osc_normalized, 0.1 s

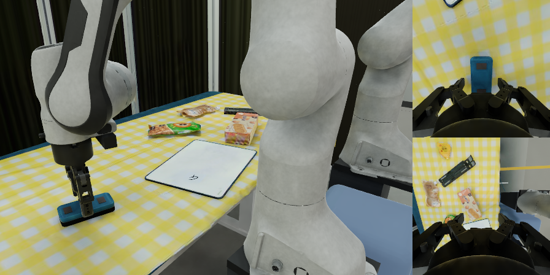R 337 -253 317, 2 -2 -100, -100 -1 -2, 85. L 390 425 30, 0 -1 -100, -96 27 0, 85. Camera -184 667 412, 61 -69 -38, -75 -66 0

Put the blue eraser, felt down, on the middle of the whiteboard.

[0.000, 0.000, 0.000, 0.000, 0.000, 0.000, -1.00, -0.001, 0.001, -0.010, 0.000, 0.000, 0.000, -0.91]
